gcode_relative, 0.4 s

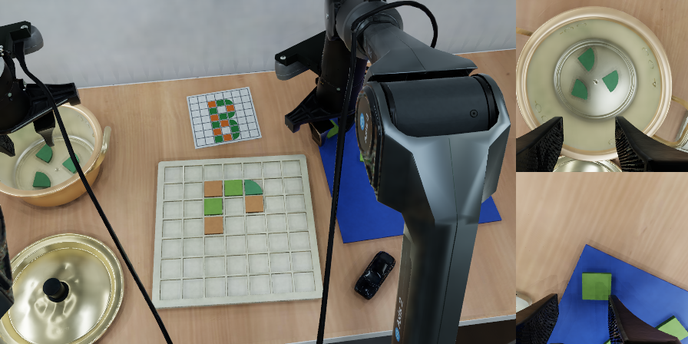R 408 -167 25, -2 1 -100, 43 -90 -1, 44. L 372 245 117, 10 3 -99, 24 -97 0, 44. Camera -31 -5 655, 51 -6 -86, -11 -99 0

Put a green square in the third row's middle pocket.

T1 G91 G1 X0.2 Y-0.5 Z-0.4 A0.0 B0.0 C0.0 S45.2
T2 G91 G1 X0.0 Y0.0 Z0.0 A0.0 B0.0 C0.0 S44.4
